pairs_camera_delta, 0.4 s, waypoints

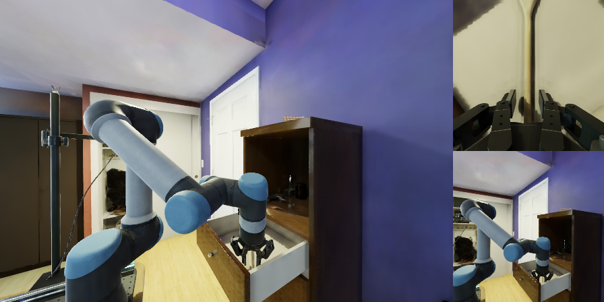R 81 357 471, 4 95 32, 99 1 -14, 32. Camera 497, 0 -100 0

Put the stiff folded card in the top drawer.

position x=+10 y=-165 z=+13 rotation rx=+2.3 ry=+6.6 rz=-2.5 grip=+1
